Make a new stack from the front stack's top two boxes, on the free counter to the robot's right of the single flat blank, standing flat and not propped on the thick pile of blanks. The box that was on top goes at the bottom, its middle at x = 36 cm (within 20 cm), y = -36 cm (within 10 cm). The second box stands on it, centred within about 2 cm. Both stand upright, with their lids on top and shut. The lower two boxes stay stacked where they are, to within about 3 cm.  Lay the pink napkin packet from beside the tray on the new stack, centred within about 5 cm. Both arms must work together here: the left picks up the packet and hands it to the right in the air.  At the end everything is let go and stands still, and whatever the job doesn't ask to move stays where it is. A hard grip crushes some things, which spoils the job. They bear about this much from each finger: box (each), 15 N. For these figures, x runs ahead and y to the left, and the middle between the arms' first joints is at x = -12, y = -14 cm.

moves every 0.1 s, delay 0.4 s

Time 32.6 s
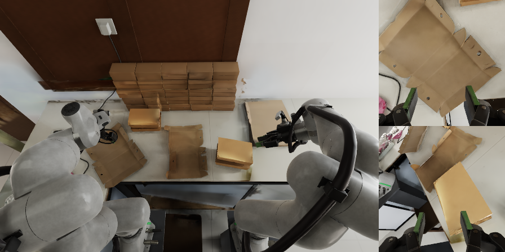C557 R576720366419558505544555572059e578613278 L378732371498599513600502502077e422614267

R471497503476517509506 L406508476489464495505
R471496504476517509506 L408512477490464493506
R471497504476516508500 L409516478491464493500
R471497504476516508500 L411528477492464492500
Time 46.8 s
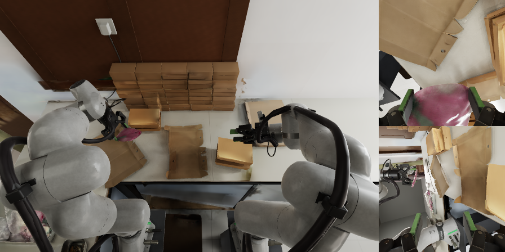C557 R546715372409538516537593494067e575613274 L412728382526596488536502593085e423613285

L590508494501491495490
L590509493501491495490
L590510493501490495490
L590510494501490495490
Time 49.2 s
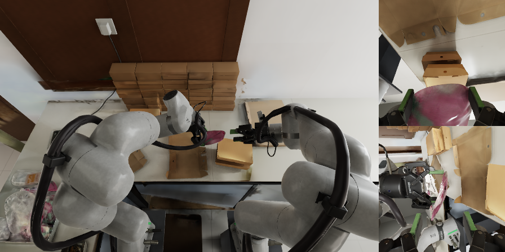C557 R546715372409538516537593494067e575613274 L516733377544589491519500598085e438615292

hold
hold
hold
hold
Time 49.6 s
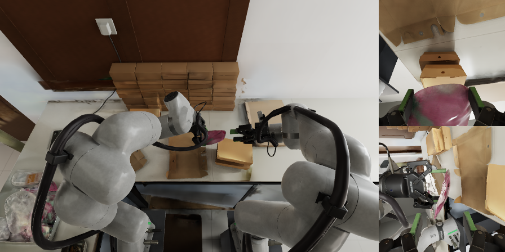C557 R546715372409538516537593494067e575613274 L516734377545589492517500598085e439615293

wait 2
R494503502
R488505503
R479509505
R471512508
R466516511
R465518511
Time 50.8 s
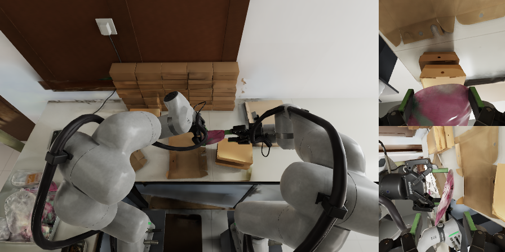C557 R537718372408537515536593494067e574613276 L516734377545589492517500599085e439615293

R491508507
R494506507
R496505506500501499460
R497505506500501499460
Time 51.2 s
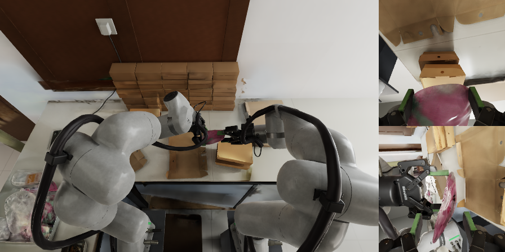C557 R530721373408537515537593494067e573613278 L516734378545589492517500599085e439615293

R497505506500501499460
R497505506500501499460
R497504506500501500460
R496500504500501500469 L500501498
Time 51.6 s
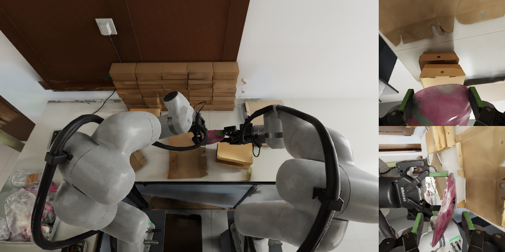C557 R530721373408537515537593494053e573613279 L516734378545589493517500599084e439615293

R497499504500501500472 L501501497
R498498504500501500472 L503500497
R499498503500501500472 L503500497
R499498503 L504500497
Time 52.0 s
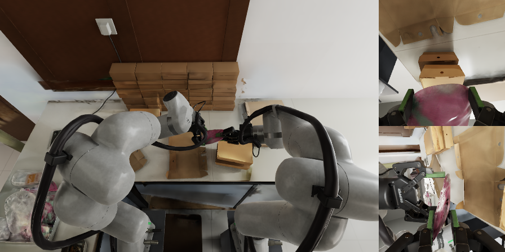C557 R529723374409538516537593494029e573613280 L515734378545589493517500599084e438615293

R499498503 L504500497
R499498503 L504500497
R499498503 L504500496
R500499503 L504500496
R500499503 L504500496
R500499503 L504500496
R500499502 L504500496
R500499502 L504500496
R500499502 L504500496
R500499502 L504500496
R500499502 L504500496
R500499502 L504500496499501500514
R500499502 L504500496499501500507
R500499502 L504499496499501500507
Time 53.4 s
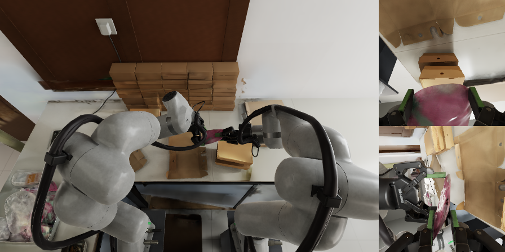C557 R529723374409538516537593494028e573613280 L515734378545589493517500599084e438615293

L504499497
R502499501 L503499498
R502499501 L503499498
R502499501 L502499499
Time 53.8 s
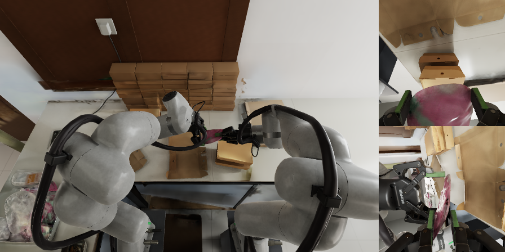C557 R528722375409537516537593494028e573613280 L515734378545589493517500599091e438615293

R502499501 L502499499
R502499501 L502499499
R502499501 L502499499
R502499501 L502499499
R509498500 L497501500
R515496498 L491503501
R529495495 L480503504
R542494491 L468504506
R560497484499499497490 L451497511
R570499477498499494490 L438490515
R564508474497498492490 L437482515
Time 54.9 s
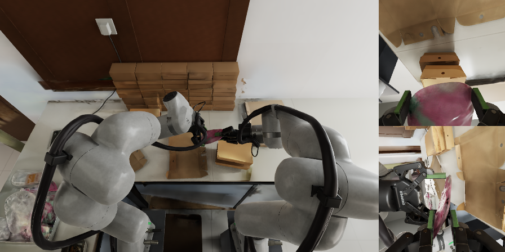C557 R530722375409538517537593494028e573613280 L515734377545589491518500598092e438615292

R554516474496498492490 L441477513502499501500
R535522477496497493490 L450478509503499502500
R523528481496497494490 L458481507503499502500
R514530485497497496490 L465486506502500503500
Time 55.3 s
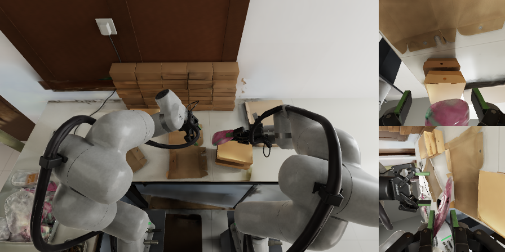C557 R548724374412544519544590493028e575613279 L503732380546588490518502598092e436614290

R510529487498497497490 L469491505502500503500
R507524488498497499490 L473495506502500503500
R506518489499497500490 L476498506
R505511491 L480500505
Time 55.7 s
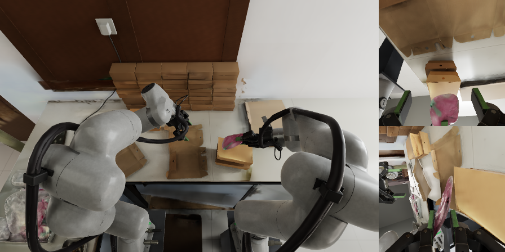C557 R556730371415550518549586491028e576613281 L493725381547588491518501598092e432613285

R505506493 L482502505
R505502494 L483503505
R505501495 L483503505
R504500494 L483503505
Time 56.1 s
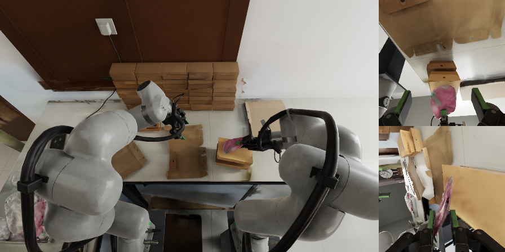C557 R557736369416552516551586490028e576614285 L490723381546588491518501598092e431613283

R503500494 L483503505
R502500495 L486502504
R501500495 L491502503
R500500496 L496501501
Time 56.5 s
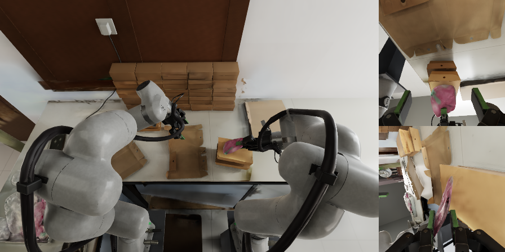C557 R558737369416552516551586491028e576614286 L490723381546588491518501598092e431613283

R500500498
hold
hold
L501500501
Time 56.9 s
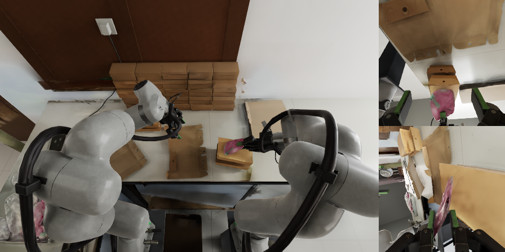C557 R559737368415551516550586491027e577614286 L486723382545589492518500598092e431613283

L501501501
L501501501
L501501501
L501501502
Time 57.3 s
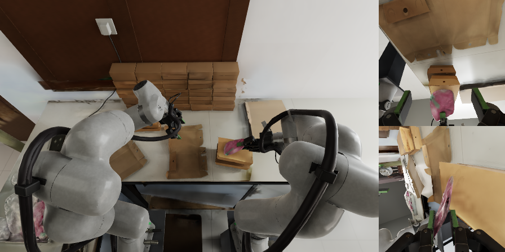C557 R559736368415551515550586492027e577614286 L486723382544589492518500598092e431613282

L501500502
L501500502
L501500502
L502501501
L502501501
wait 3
R500502500499500499540
R500503500499500499540
R500505500499500499540
R500507501500501499540
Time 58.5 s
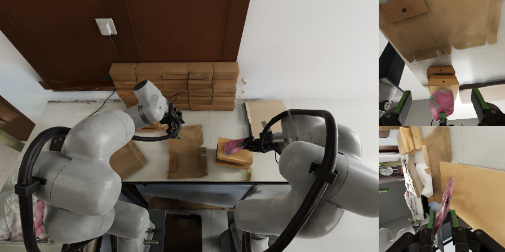C557 R558736368415551515550586492027e577614286 L486723382544589492518500598092e431613282

R499507502500501499534
R499507502501501500524
R503505502501501500514
R507503502
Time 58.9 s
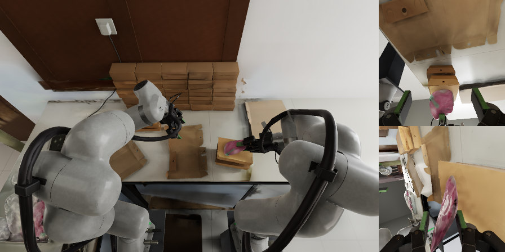C557 R559738367415551514551586491057e577614287 L486723382544589492518500598092e431613282

R515500501
R522499499503500500500
R531495496503500500500
R536491494503500501500
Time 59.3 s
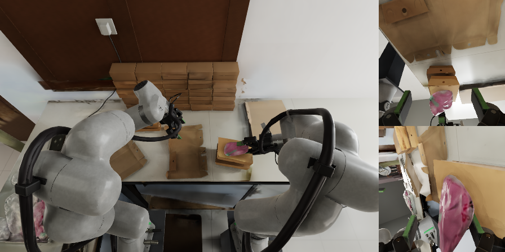C557 R559740367416552513551585489081e577614289 L486723382544589492518500598092e431613283

R540479493503500502500
R543469493503499502500
R538463494503499502500
R532461495503500501500
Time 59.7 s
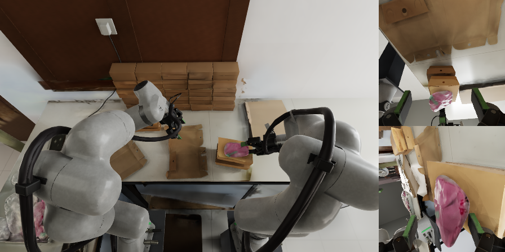C557 R567740366417553514552584488081e578615290 L486724382544589492518500598092e431613283

R522464496
R514468497
R506475498
R500482498
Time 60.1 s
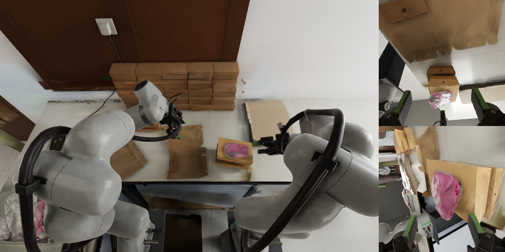C557 R581733364416553514552585490081e580615289 L486724382544589492518500598092e431613283

R497486498
R495488498
R495488499
R495488499
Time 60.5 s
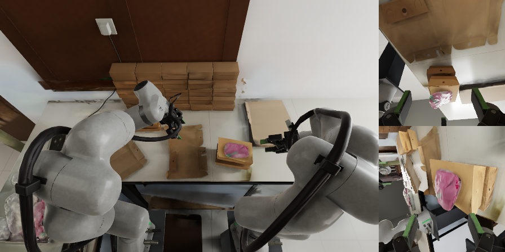C557 R585728364417553514552585491081e581614286 L486724382544589492518500598092e431613283

R496490499
R497493499
R497496498
R497500498
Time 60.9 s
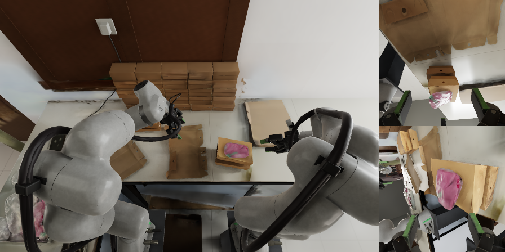C557 R585727364416553514552585491081e580614285 L486723382544589492518500598092e431613283

R498502498
R499503499
R500502500
R501502501
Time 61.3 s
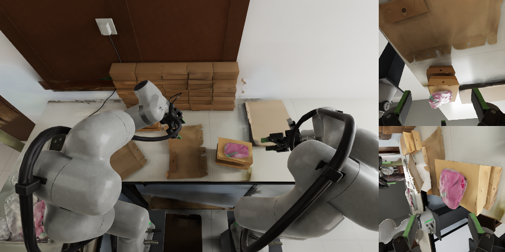C557 R585725364416552515551586491081e580614283 L486723383544589492518500598092e431613283

R501502502
R501502502
R501502502
R501502502
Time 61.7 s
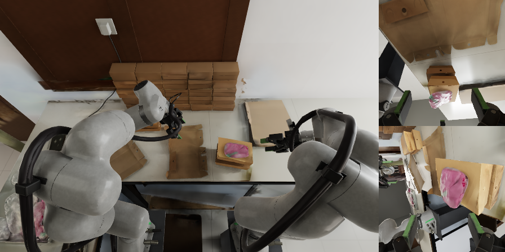C557 R584725363416551515551586491081e580614283 L486723383544589492518500598092e431613283

R501502502
R501502502
R501502502
R501501501
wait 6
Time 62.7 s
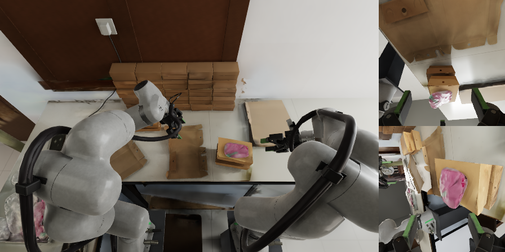C557 R584725363416552515551586491081e580614283 L486723383544589492518500598092e431613283

hold
hold
hold
hold
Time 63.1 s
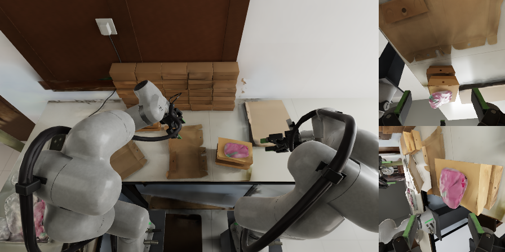C557 R584725363416552515551586491081e580614283 L486723383544589492518500598092e431613283

hold
hold
hold
hold
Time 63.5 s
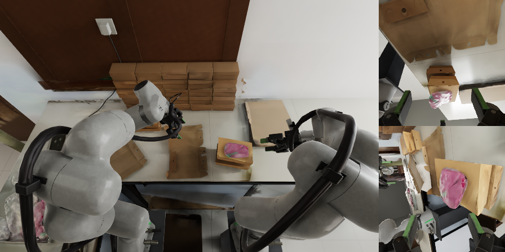C557 R584725363416552515551586491081e580614283 L486723383544589492518500598092e431613283

done
